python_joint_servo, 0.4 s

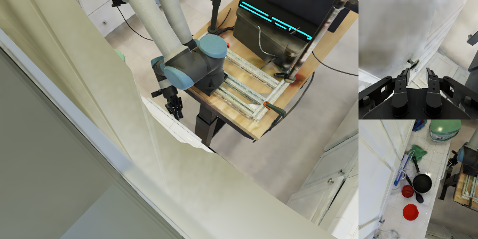R joints -279 -31 158 -161 -77 -40, 190 -14 -120, 35 76 -55, -77 -10 -63, 34. Camera 603 352 1027, -32 -28 -91, -66 75 0
arm.servo_j([-4.869, -0.535, 2.756, -2.818, -1.348, -0.701])
arm.gripper.move(0.034)

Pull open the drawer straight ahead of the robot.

arm.servo_j([-4.888, -0.540, 2.766, -2.832, -1.380, -0.707])
